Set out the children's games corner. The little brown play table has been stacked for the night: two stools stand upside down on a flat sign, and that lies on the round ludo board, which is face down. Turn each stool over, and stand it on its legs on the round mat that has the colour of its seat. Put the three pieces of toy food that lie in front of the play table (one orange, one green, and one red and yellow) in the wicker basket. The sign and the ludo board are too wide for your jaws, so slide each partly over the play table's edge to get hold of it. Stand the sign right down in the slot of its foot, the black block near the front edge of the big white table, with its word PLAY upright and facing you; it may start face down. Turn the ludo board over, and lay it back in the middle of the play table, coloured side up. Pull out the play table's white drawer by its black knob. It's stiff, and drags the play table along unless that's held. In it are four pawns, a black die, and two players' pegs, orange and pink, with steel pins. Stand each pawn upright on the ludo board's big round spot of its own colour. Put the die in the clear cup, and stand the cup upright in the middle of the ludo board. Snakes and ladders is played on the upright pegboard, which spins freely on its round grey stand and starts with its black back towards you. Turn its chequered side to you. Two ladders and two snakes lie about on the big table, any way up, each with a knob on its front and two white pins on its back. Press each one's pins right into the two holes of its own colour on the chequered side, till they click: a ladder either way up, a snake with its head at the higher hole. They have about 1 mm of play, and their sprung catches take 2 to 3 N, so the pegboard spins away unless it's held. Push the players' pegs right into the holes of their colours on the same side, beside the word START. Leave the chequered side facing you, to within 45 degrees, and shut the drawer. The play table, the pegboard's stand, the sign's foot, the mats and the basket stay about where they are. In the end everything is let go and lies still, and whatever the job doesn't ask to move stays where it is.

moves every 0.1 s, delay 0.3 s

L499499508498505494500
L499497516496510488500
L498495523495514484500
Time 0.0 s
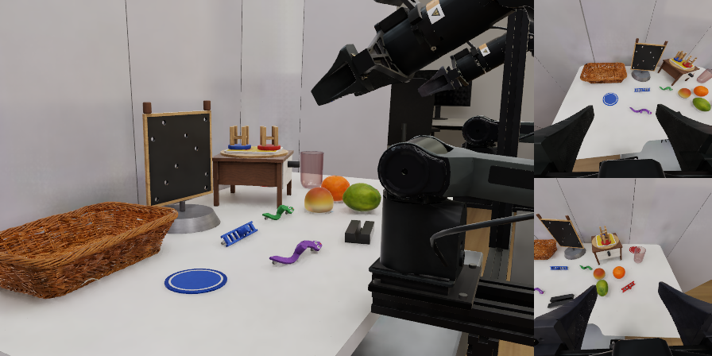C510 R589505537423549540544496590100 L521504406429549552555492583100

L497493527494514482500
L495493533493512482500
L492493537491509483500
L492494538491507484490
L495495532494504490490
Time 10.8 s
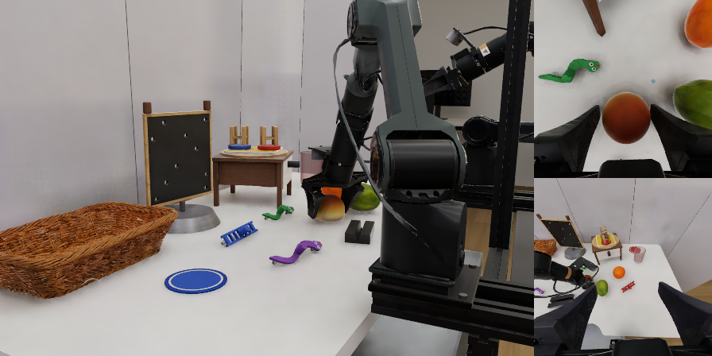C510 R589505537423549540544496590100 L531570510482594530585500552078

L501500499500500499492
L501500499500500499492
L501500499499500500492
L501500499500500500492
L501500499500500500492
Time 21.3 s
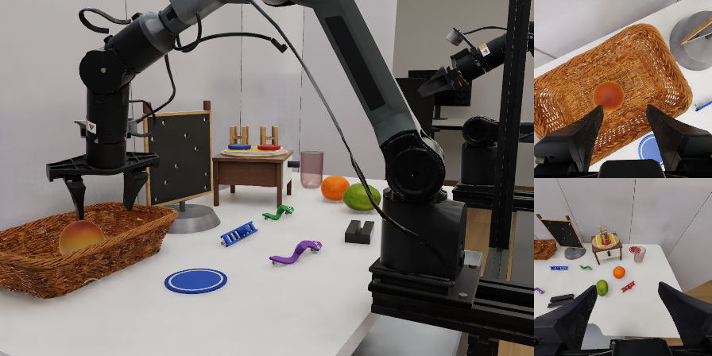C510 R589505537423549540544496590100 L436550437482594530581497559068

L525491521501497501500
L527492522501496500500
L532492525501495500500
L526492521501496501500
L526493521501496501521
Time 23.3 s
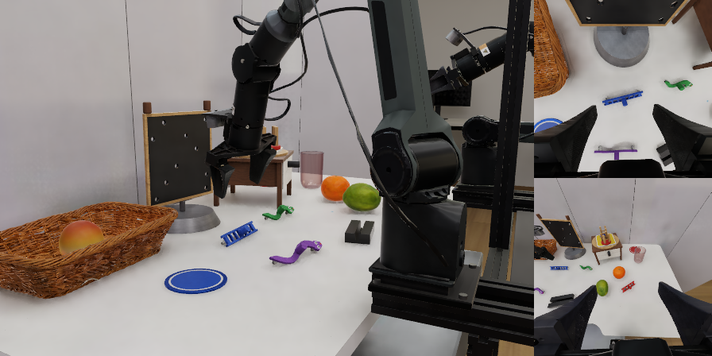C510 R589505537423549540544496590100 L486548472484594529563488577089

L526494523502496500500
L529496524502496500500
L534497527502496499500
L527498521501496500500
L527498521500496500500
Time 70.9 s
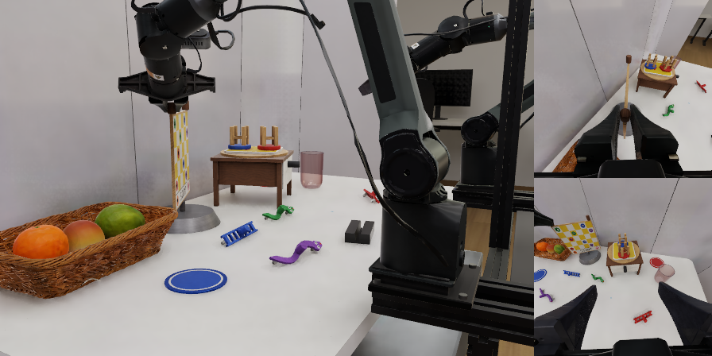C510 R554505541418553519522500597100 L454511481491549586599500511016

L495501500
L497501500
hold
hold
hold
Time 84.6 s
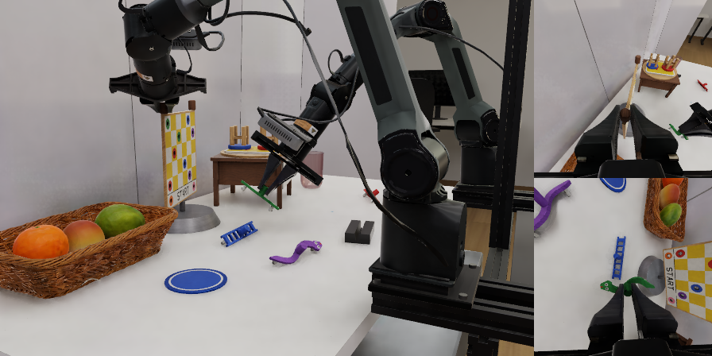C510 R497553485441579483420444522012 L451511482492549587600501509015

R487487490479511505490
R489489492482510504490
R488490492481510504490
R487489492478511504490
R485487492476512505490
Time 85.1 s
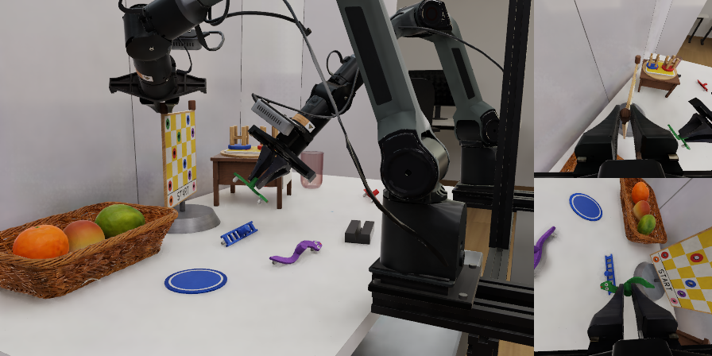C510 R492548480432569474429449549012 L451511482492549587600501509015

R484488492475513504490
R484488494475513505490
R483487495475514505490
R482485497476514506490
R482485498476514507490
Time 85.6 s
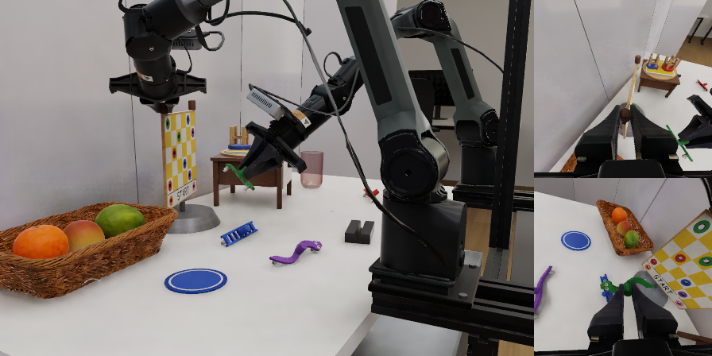C510 R487542477425558468439459568012 L451511482492549587600501509015

R481484499476514508490
R480482500476514509490
R480482503477515509490
R481482505478515509490
R482482507478516509490
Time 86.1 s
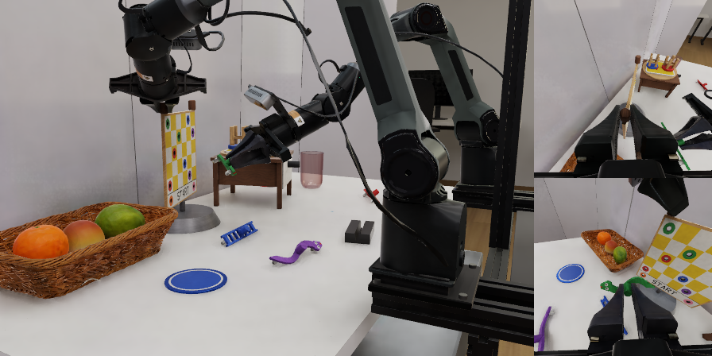C510 R480537476414541468458482589012 L451511482492549587600501509015

R483483509479516510490
R484484511479516511490
R485485513480517511490
R486486515480517511490
R487486516481517511490
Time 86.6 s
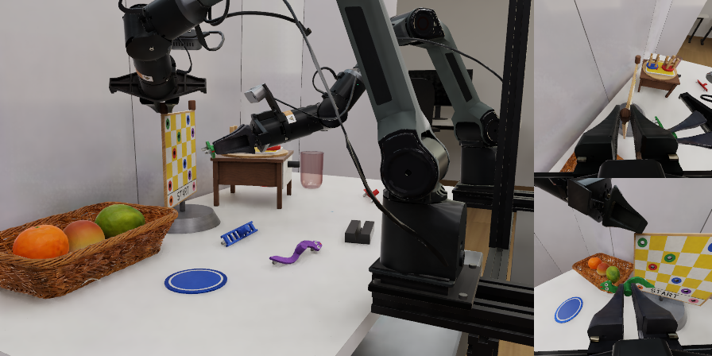C510 R473530477405524478479506598012 L451511482492549587600501509015

R489487518482518512490
R490488519482518512490
R490491519485516511490
R490493517488513510490
R492495514492510507490
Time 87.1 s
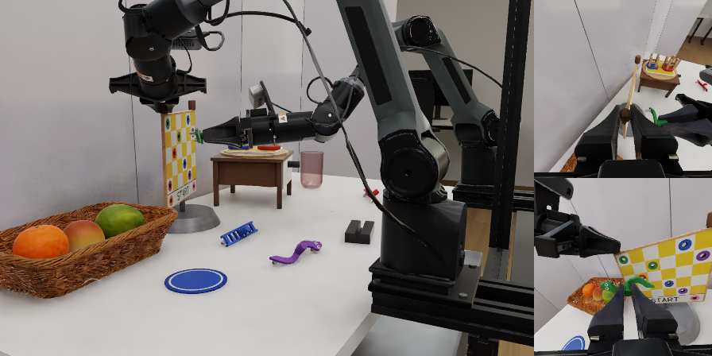C510 R468525482400508497499530595012 L451511482492549587600501509015

R492497510495507505490
R492498507497505504490
R492499506498503504490
R492500506499503503490
R491500507499503503490
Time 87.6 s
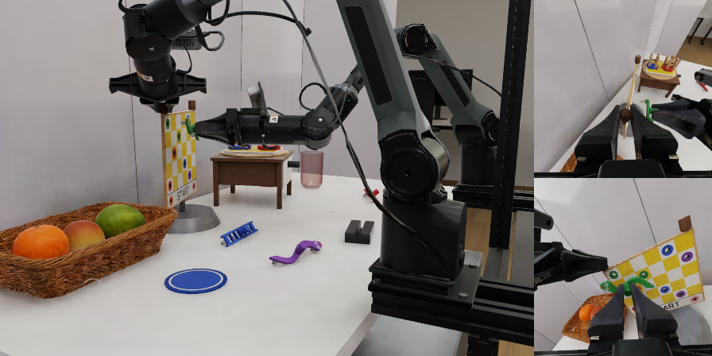C510 R464522487401500511510543590012 L451511482492549587600501509015

R492500508499503502490
R495502508500503502490
R497503507
R499504506
R499503506
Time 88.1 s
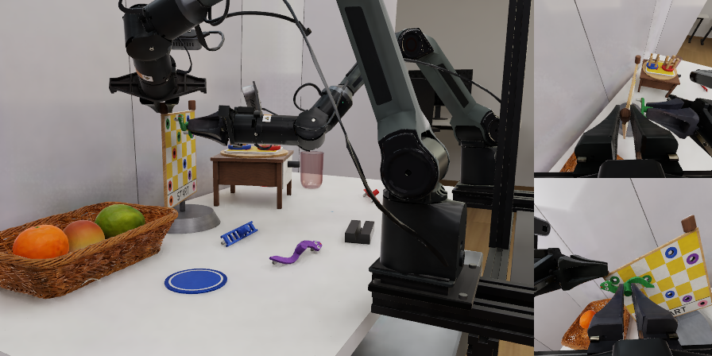C510 R461521487401497513510546588012 L451511482492549587600501509015

R499503506
R499503506
R500502506
R500499504
R500499502
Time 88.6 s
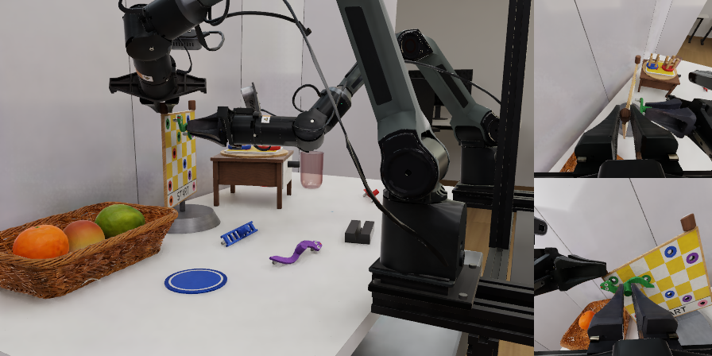C510 R461522488401497513511546588012 L451511482492549587600501509015

hold
hold
hold
hold
R499501499500500499490
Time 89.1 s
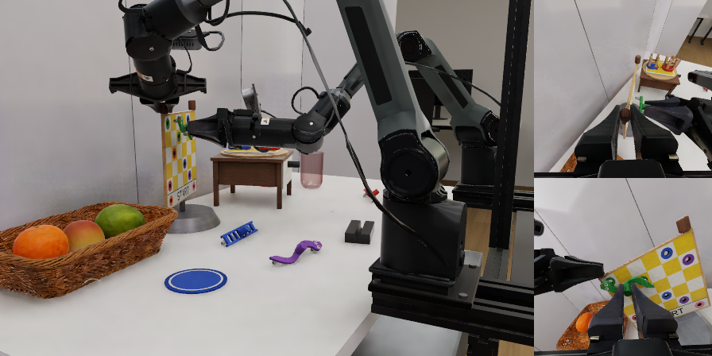C510 R461522489401496515512545588012 L451511482492549587600501509015

R497503498500501498490
R496503498
R495504497
R497505496
R498504496
R499503496
R500503497
R500503497
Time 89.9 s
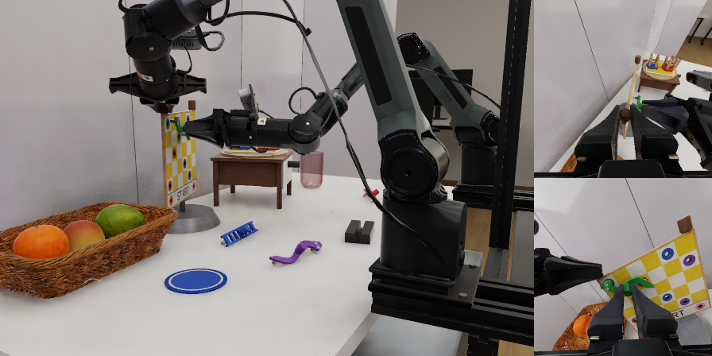C510 R459522489401496517513545588012 L451511482492549587600501509015

R500503497
R500503497
R500502497
R500501498
hold
hold
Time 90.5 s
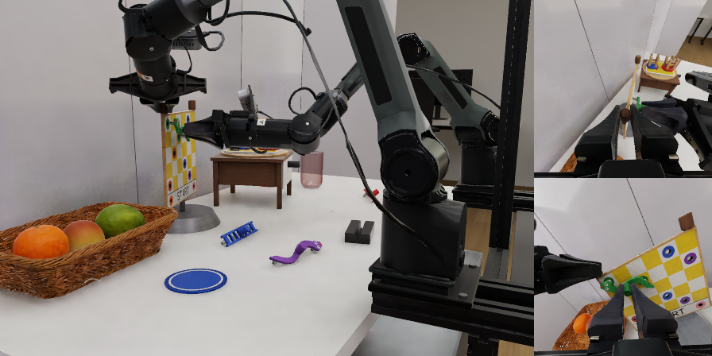C510 R459523489401497516513545588012 L451511482492549587600501509015

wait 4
R499499500
R498500500
R497500501
R497500501
R496500502
R496500503
R497500503
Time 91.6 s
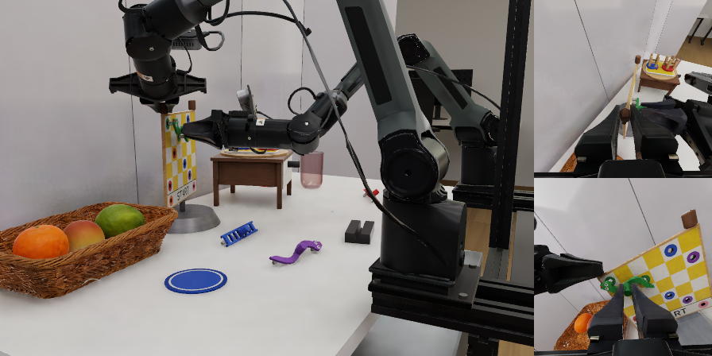C510 R459523488401497516513545588012 L451511482492549587600501509015

R497500502
R498500501
hold
hold
hold
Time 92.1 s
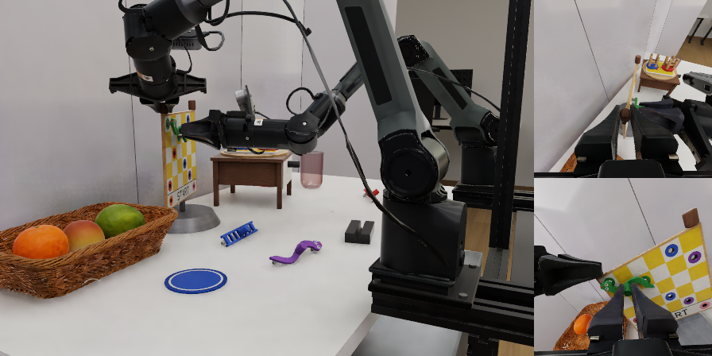C510 R458523489401497516513546588012 L451511482492549587600501509015

hold
R497500501
R494500502
R492500502
R492500502
R495500502
R497500501
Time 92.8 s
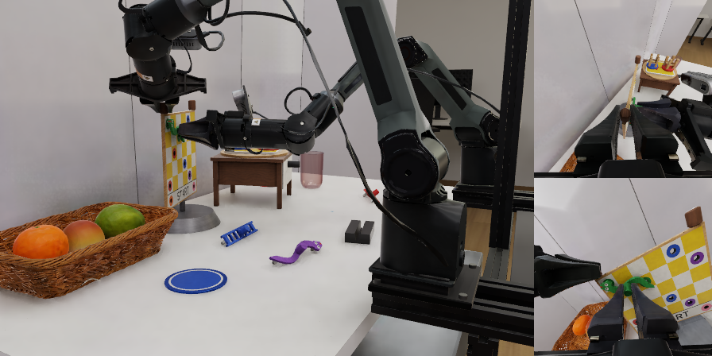C510 R456523489401498516513545588012 L451511482492549587600501509015

R497500500
R497500500
R497500499
R497500499
R497500499
R497500499
R498500500
R498500500
R498500499
R498500499
R498500499
R498500500500500500515
R497500500500500500515
R498500500500500500511
hold
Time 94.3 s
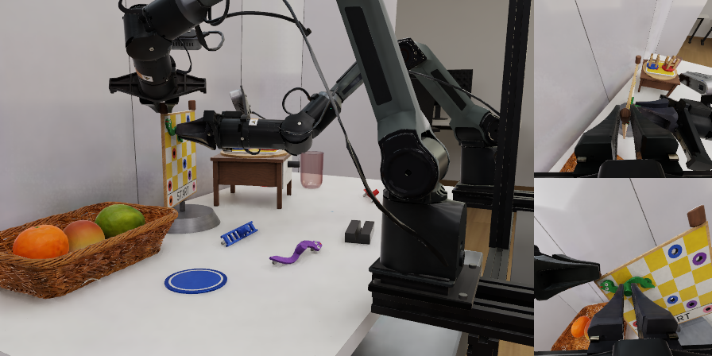C510 R455523489401498517514545588013 L451511482492549587600501509015

hold
hold
R515502500501500499500
R528503499
R538503502502498498500
R542501507502498498500
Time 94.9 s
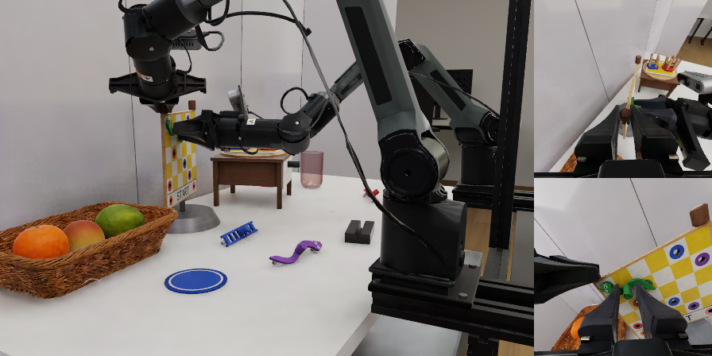C510 R455524489401499516514545588025 L451511482492549587600501509015

R532498508502498499500
R531498511502497499500
R532500515503496497500
R535503520504496496500
R535503522505496495500
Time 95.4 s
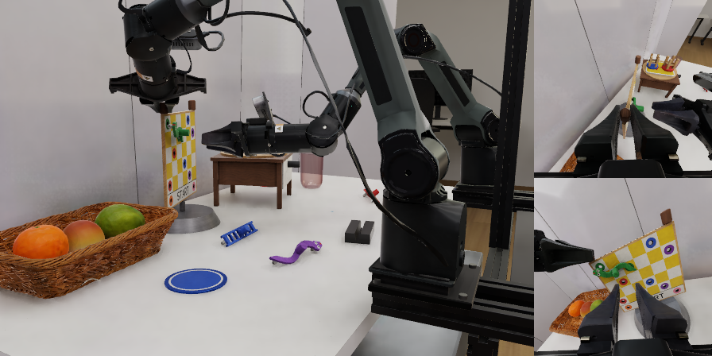C510 R469529492401505514515539591025 L451511482492549587600501509016

R535504524505496495500
R535504524505496495500
R525501517503497497500
R525501516503497497507
R528503518503497496507
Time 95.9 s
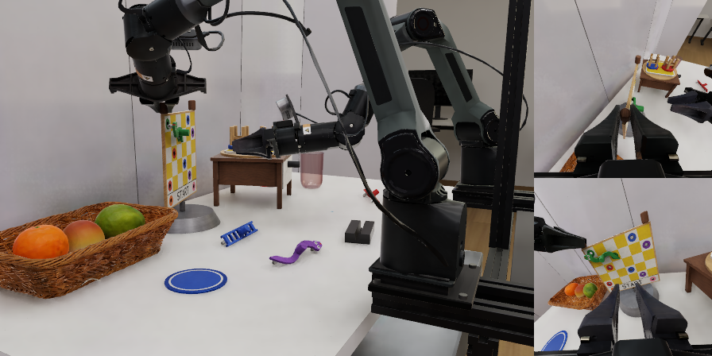C510 R483533500401514509512530595025 L451511482492549587600501509016

R534505522504496495500
R525502517503497497500
R525502517503497497500
R528503518504497496500
R534505521505496495500
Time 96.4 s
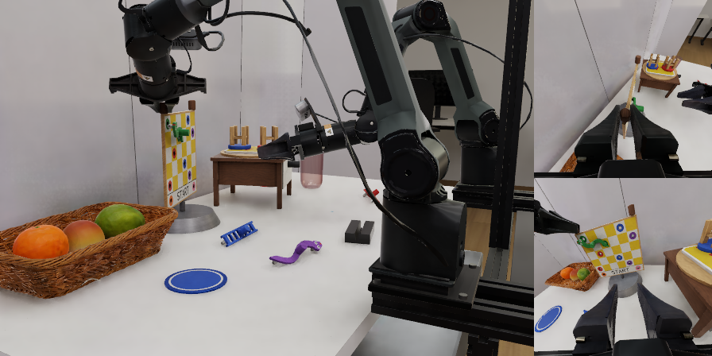C510 R495537506403522505510523597031 L451511482492549587600501509016

R525503517503497497500
R526504516504497497500
R528504518504497496500
R534506521505496495500
R525503516504497496500
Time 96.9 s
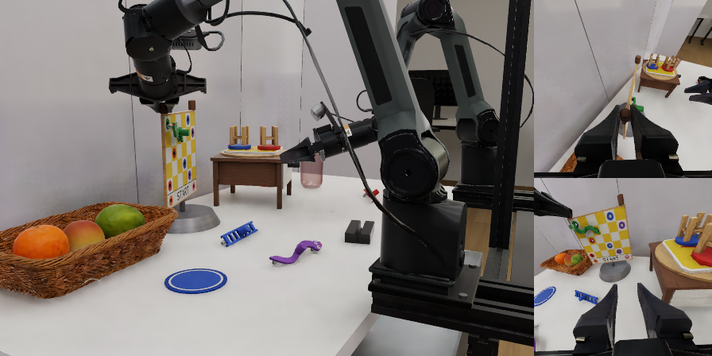C510 R506541514405531502507515599031 L451511482492549587600501509016

R526505515505496496500
R529507517506496495500
R535510521506495493500
R526507515504496495500
R527507514505496494500
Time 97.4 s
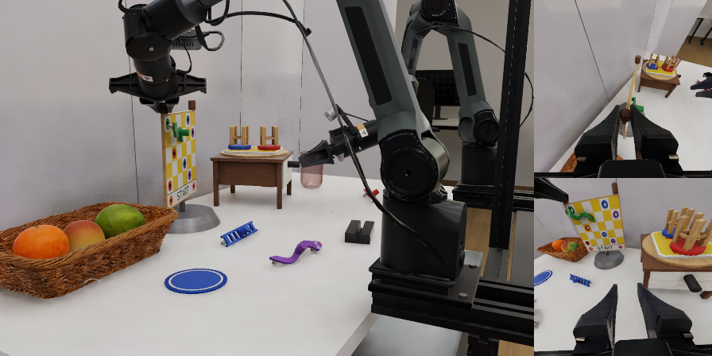C510 R519544522408538499502508600031 L451511482492549587600501509016

R530508516506496494500
R536511520507496492500
R528509514505496494500
R528509514504496494500
R531509516505495493500
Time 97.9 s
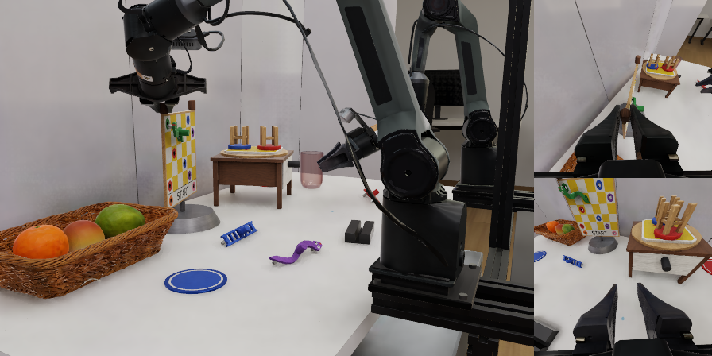C510 R531548530411546498498501600031 L451511482492549587600501509016

R536511519506495492500
R528509512505496494500
R528509512505496494500
R531510515505495493500
R536512519506495492500
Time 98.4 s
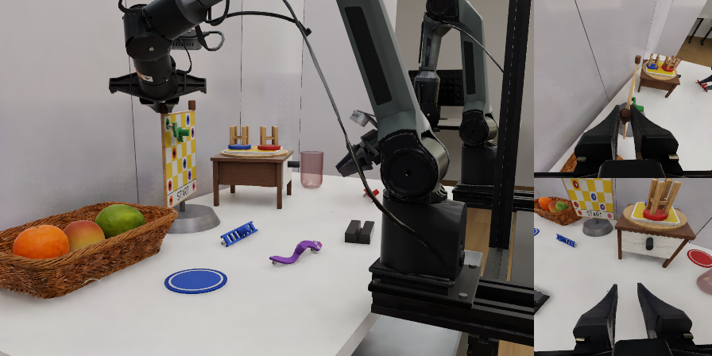C510 R543553539417555497493494600031 L451511482492549587600501509016

R527509512504495493500
R527508513505495494500
R529509517506496493500
R532510520506496493500
R526508515505496494500
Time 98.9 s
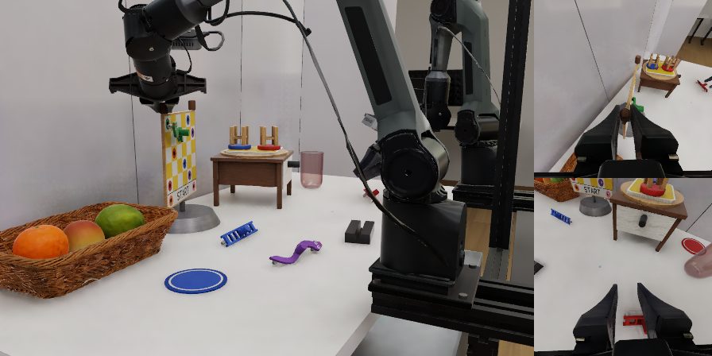C510 R555557545422563496486488598031 L451511482492549587600501509016

R522507513504496495500
R520507512504497495500
R519507511503498495500
R516507509502498496500
R513506507501499497500
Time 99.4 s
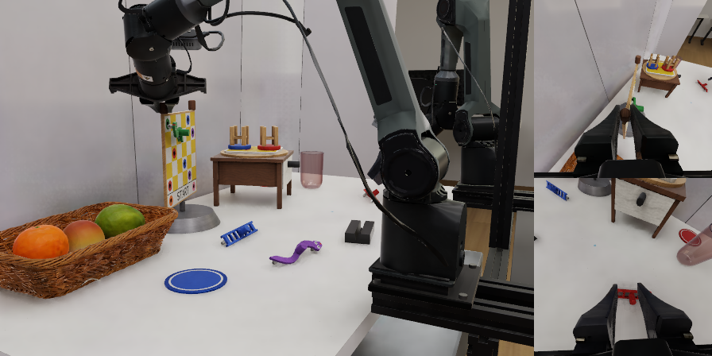C510 R566560552427569497480482596031 L451511482492549587600501509016

R511505505501499497500
R509504504
R509504504500500497500
R508504504
R508505504500500498500
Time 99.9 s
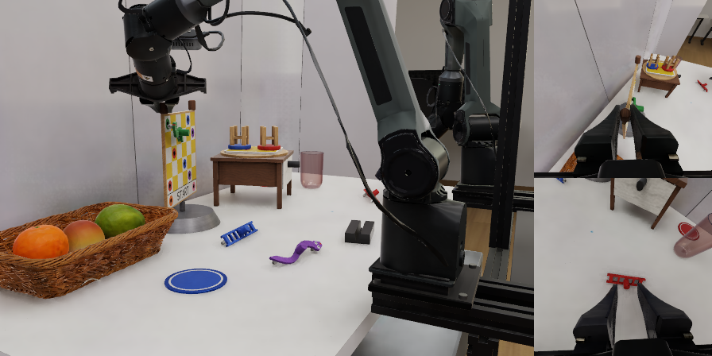C510 R571561555430572498476480595031 L451511482492549587600501509016

R506504503
R504503502
R502502500
hold
hold
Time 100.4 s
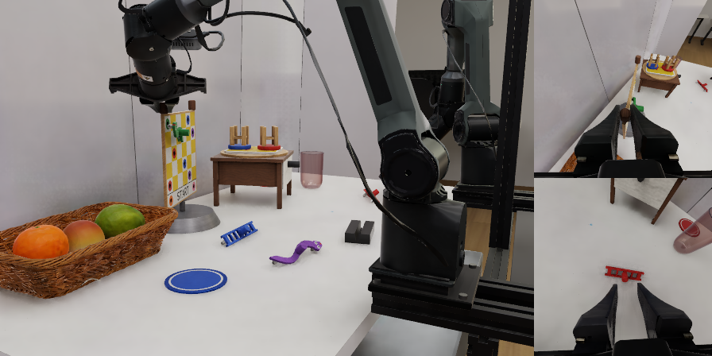C510 R574563557432573498475479594031 L451511482492549587600501509016

hold
R501501499505496500500
R501501498510491500500
R498502497513489500500
R496504496513490501500
R492507497510493501500
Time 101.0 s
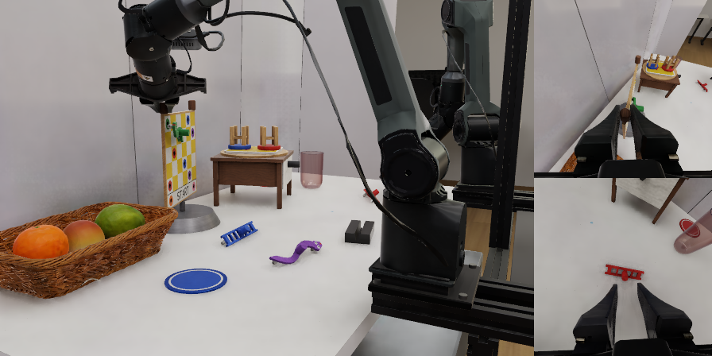C510 R575563557432574498471476593031 L451511482492549587600501509016

R489510496507494501500
R487513497504497500500
R486514498
R487513498
R489511498
